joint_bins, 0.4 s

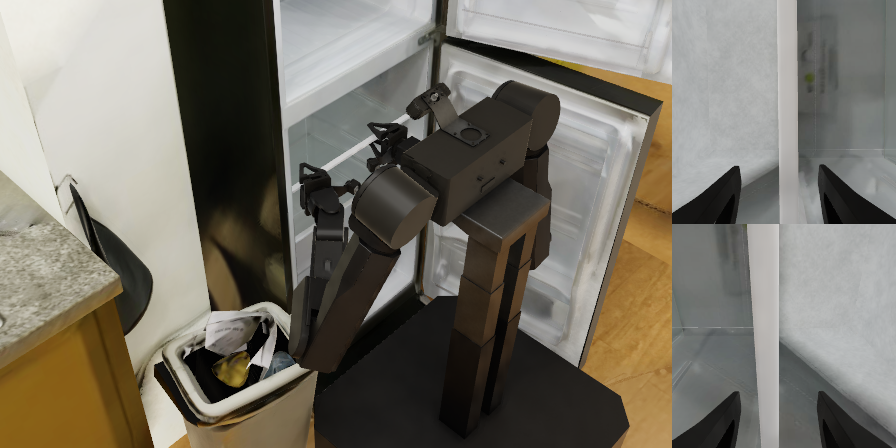R joints 7 3 2 -118 87 20 4, 424 -201 720, 100 0 0, 0 1 100, 45. L joints 11 -21 -43 112 -67 -14 -26, 427 33 721, 93 -37 0, 0 0 -100, 45. Camera -719 1069 2010, 52 -51 -69, -71 -71 0

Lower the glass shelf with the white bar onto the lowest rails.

129 128 128 130 127 126 128 0 128 127 127 125 128 132 130 0
